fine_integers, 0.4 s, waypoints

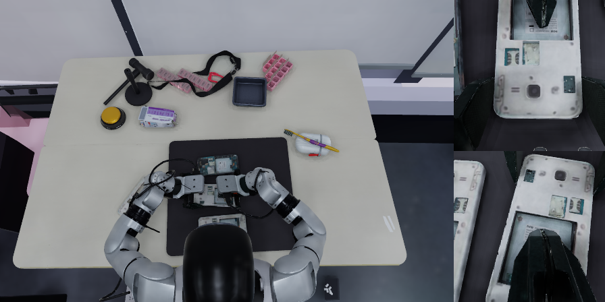R 257 6 18, -8 71 -70, 99 12 0, 0. L 264 65 15, -5 -64 -76, -100 7 0, 70. Camera -1 -19 989, 38 0 -92, -5 -100 -2
25661,562,1830,-16335,-18460,-6845,0,26446,6533,1473,17388,-18737,6363,6952

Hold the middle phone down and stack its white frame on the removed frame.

25651,362,1430,-16597,-18511,-6664,0,26246,6543,2873,17388,-18737,6363,5196
